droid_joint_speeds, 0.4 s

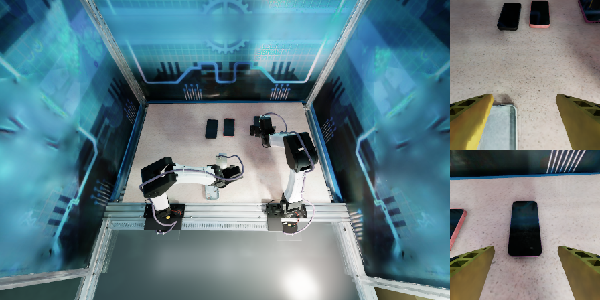R joints 14 111 58 11 13 10, 481 -224 55, 76 -3 -65, -3 -100 0, 92. L joints -71 100 56 -30 -43 -66, 216 22 72, 71 3 -70, 2 -100 -2, 89. Camera -191 -5 972, 50 1 -87, 0 -100 -1

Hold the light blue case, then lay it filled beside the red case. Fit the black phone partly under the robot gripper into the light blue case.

[0.01, 0.00, 0.01, -0.02, 0.01, 0.00, 0.00, -0.40, -0.06, -0.01, -0.51, -0.07, -0.63, 0.03]
